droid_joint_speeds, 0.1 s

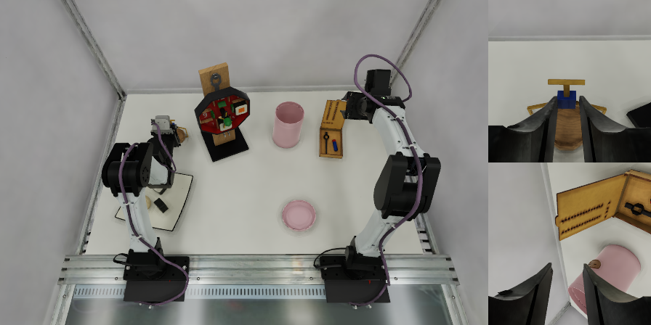R joints -6 103 88 -34 1 91, 491 -317 200, 65 -9 -75, -75 9 -66, 31. L joints -1 122 42 80 -1 1, 496 304 92, 100 0 -2, 0 -100 0, 22. Camera -160 2 970, 49 3 -87, 0 -100 -3

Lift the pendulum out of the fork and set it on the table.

[0.00, 0.00, 0.00, 0.00, 0.00, 0.00, 0.65, 0.00, 0.00, 0.00, 0.00, 0.00, 0.00, 0.48]
